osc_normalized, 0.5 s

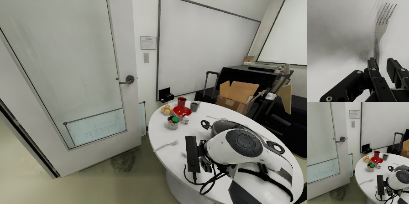R 541 260 31, 33 -30 -89, 67 -59 45, 22. Camera 410 657 537, 72 -51 -47, -57 -82 1

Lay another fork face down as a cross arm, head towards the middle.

[0.012, -0.010, -0.012, 0.000, 0.005, 0.002, 0.62]
